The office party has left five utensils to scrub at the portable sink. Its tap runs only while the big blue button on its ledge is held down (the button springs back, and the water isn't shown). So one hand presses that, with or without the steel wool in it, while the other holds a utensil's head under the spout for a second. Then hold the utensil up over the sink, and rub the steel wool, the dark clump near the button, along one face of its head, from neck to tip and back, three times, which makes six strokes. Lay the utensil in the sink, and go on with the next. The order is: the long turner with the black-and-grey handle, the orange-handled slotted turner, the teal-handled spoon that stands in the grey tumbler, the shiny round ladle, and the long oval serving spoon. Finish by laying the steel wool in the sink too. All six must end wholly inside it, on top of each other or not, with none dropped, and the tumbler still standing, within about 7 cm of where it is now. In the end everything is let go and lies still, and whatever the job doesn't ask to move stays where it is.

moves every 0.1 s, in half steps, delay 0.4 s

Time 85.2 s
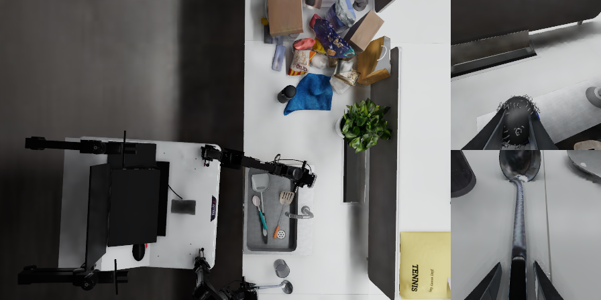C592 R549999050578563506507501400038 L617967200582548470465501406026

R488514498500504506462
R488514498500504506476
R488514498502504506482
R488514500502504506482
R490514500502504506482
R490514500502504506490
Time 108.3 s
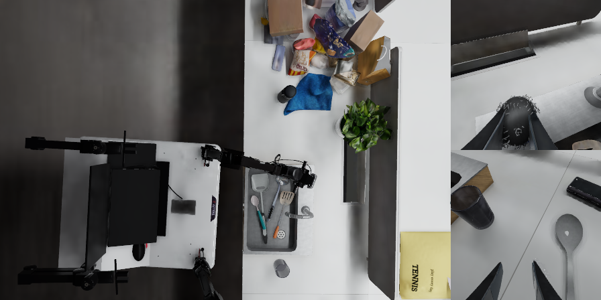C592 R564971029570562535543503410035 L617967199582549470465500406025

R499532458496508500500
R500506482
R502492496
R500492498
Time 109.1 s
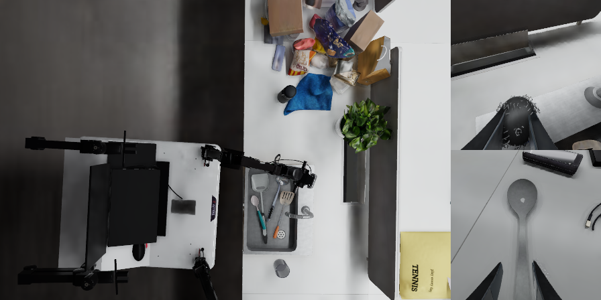C592 R563986008573564525531502405035 L617967199582549470465500406025

R500494498
R500494498
R500494498
R500494498
R498496500
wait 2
R502518502
R506538502
R510564502
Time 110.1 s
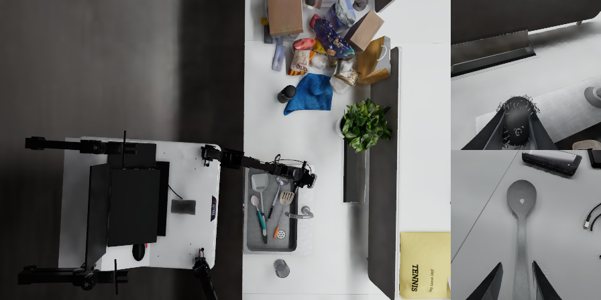C592 R563986008573564525531503405035 L617967199582549470465500406025

R514580502
R514572502500502502500
R514556500
R512536500
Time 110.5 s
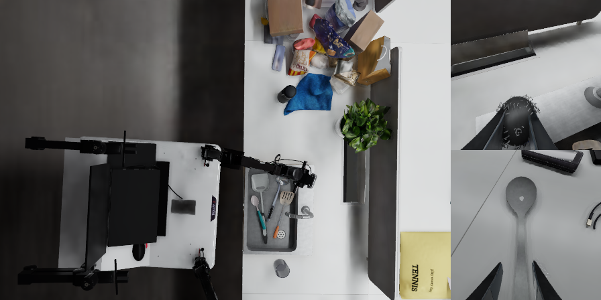C592 R564994008572564525530503405035 L617967199582549470465500406025

R508530500
R502518500
R498516502
R496516504
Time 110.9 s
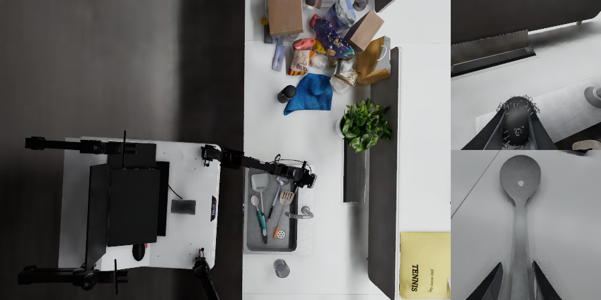C592 R566999009572564525530503405035 L617967199582549470465500406025

R494516502
R494516502
R494516504
R494516504
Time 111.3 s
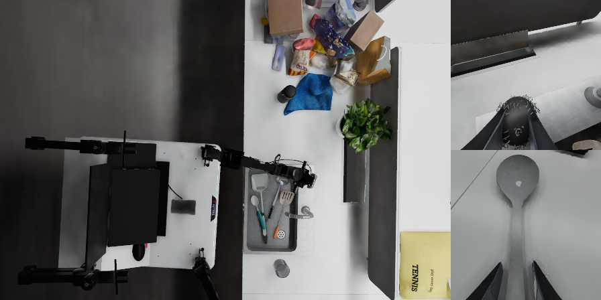C592 R567999008574563524530501405035 L617967199582549470465500406025

R494516502
R494516502
R494516504
R494516504
R494516504
R494516504
R494516502500502504465
R494516502500502504465
R492514504502502506478
R492514504502502506485
R492514504502502506485
R492514504502502506485
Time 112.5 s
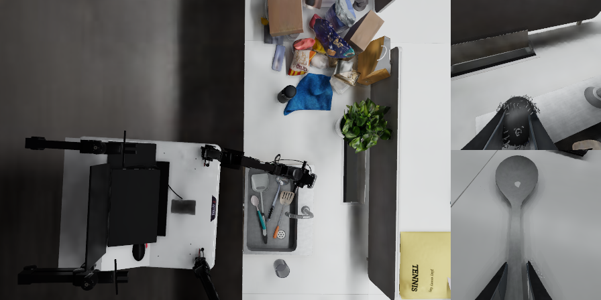C592 R567999008574562524530500405017 L617967199582549470465500406025

R492514504502502508490
R492514504502502508490
R490482504502502506490
R486452504504502506490
R482410500502500506490
R488372494
R492352494498498492490
R492354500500498492490
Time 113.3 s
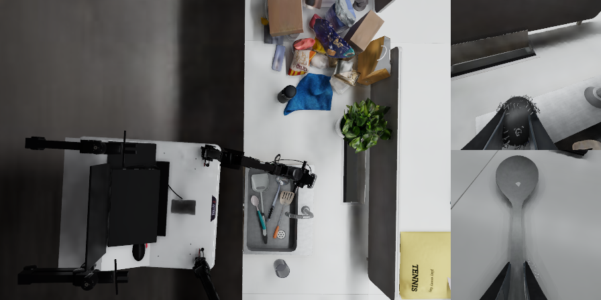C592 R565999009571566524529505404016 L617967199582549470465500406025

R494364526500492494490
R495368548500484494490
R504408594500474494490
R514452630500464494490
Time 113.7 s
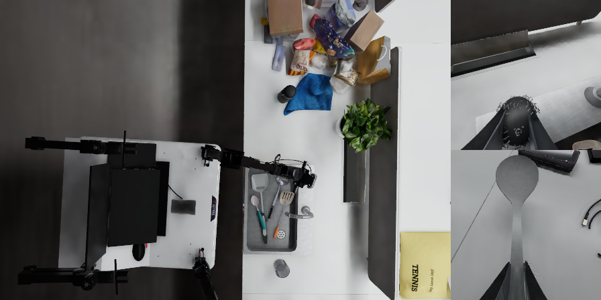C592 R563977007571567523528503404016 L617967199582549470465500406025

R522480648502460494490
R522486644500460492490
R522486640498460492490
R522486640498460492490
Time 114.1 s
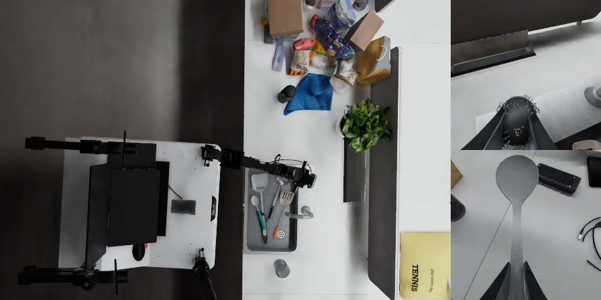C592 R564965024565568534543504410016 L617967199582549470465500406025

R522490640498462492490
R520492636498462492490
R522490634498464492490
R520490636498464494490
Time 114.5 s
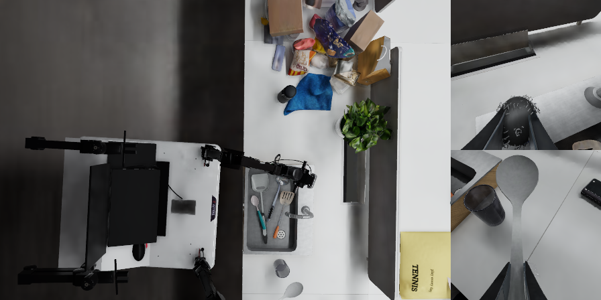C592 R566966048555568547562504421016 L617967199582549470465500406025

R520490638500464494490
R520492638502464494490
R520494636502464494490
R520494638502464496490
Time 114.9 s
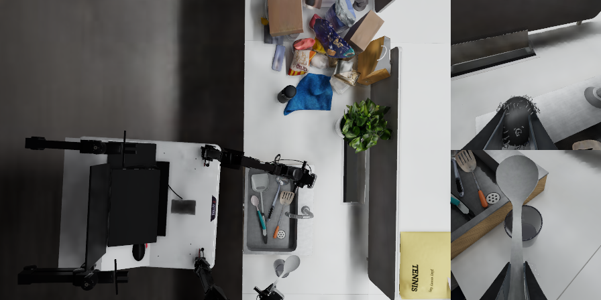C592 R569968077540570559581503441016 L617967199582549470465500406025

R522496636502464496490
R522494638502464496490
R518492620502470496490
R516490602502474498490
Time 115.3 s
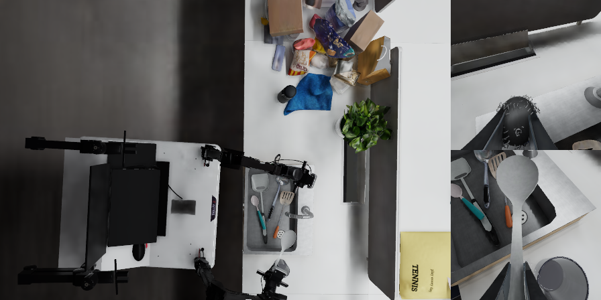C592 R571969103524571566593503463016 L617967199582549470465500406025

R511488556504486498490
R506488520504496498490
R502486504506500496490
R502484504506500496490
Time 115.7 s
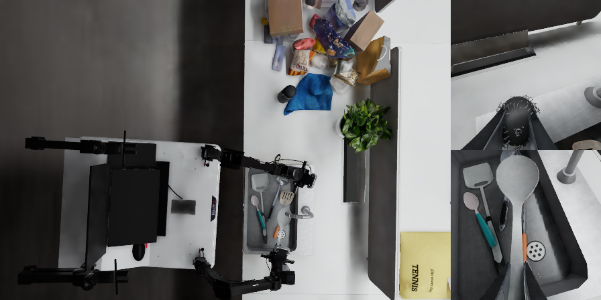C592 R574970123512572569598503480016 L617967199582549470465500406025

R502484506506498496490
R504482506506498496490
R502482506506498496490
R502482506506498494490
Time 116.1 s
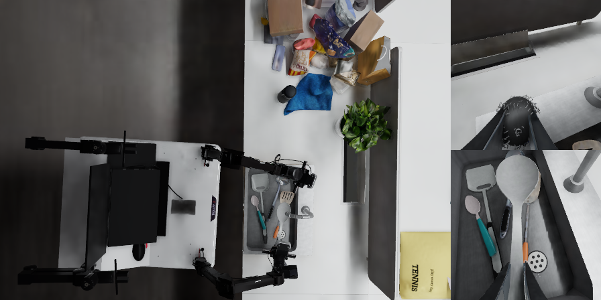C592 R574971125510572569598504481016 L617967199582549470465500406025

R502482506506498496490
R504482506506498496490
R504482506506498494490
R502484506506498494490
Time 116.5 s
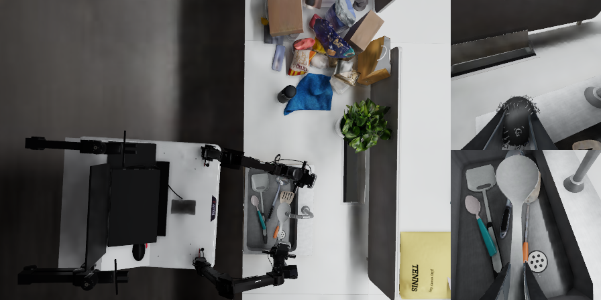C592 R574971125510572569598504481016 L617967199582549470465500406025

R502484506506498494490
R502482506506498496490
R504480506506498494490
R504480506506498494490
R504482506506498494490 L500520500
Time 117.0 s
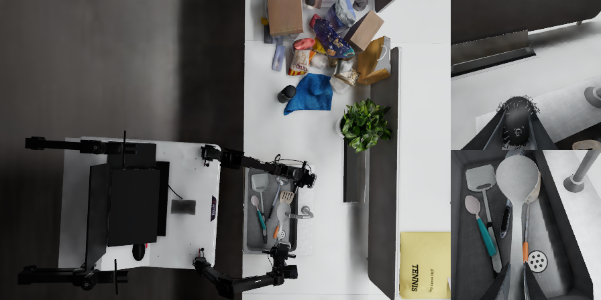C592 R574971125510572569598504481016 L617967199582549470465500406025

R504482506506498494490 L500542500
R504482506506498494490 L494558502
R504482506506498494490 L490560504
R504482506506498494490 L486566506
R502482506506498496490 L480580508502500508490
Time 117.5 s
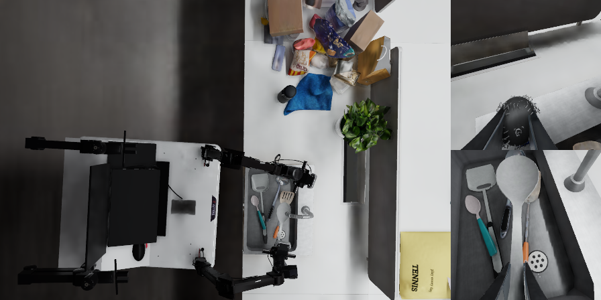C592 R574971125510572569598504481016 L617970199582548470465501406025

R500484506506498498490 L480572508504500510490
R500490504 L478570508504500516490
R498494502 L478572508506500520490
R498494502 L476572508506500522490
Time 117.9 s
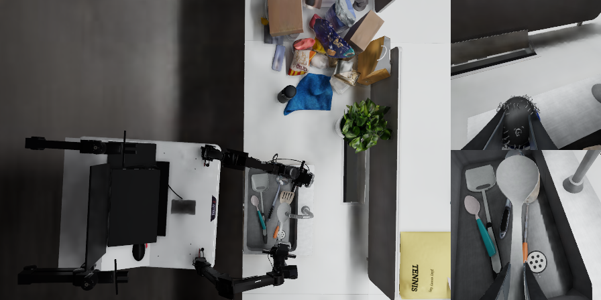C592 R575970125511571569598503482016 L617974199586541469465501406025

R498494504 L476572508506500524490
R498494504 L476572508506500526490
R498494504 L476572508508498526490
R498494504 L476572510508498524490
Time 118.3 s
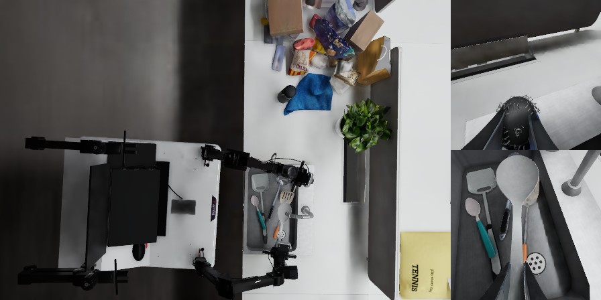C592 R575970125511571570598502482016 L618973199587537467464501407025

R498494504 L476572508508498524490
R500496502 L474572508508498524490
R500496502 L474572508508498524490
L474572508508498526490
